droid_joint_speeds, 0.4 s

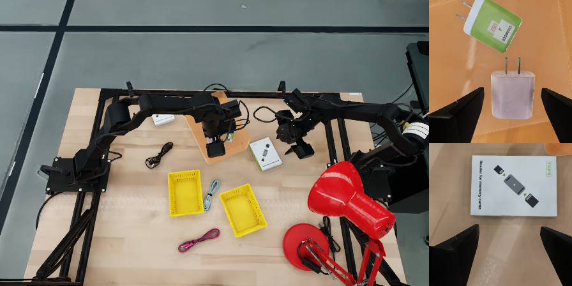R joints -42 82 42 -39 -20 -64, 127 -233 56, -14 37 -92, 92 39 2, 61. L joints 20 130 103 -57 1 8, 146 21 35, 2 -10 -99, -98 -19 0, 57. Camera -336 7 1023, 43 1 -90, 2 -100 0

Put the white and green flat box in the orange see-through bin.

[0.02, 0.03, -0.04, 0.07, 0.00, 0.03, 0.23, -0.27, -0.10, 0.36, -0.16, -0.30, -0.68, 0.55]
